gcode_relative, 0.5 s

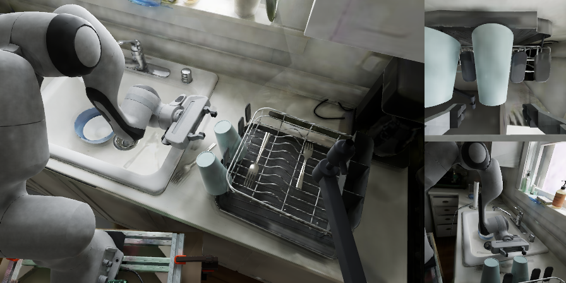R 373 -315 136, -35 -89 29, 93 -37 -1, 76. Camera -113 -349 848, 51 2 -86, 4 -100 0

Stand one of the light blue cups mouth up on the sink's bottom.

G91 G1 X-19.1 Y-43.2 Z-13.3 A0.0 B0.0 C0.0 S78.0
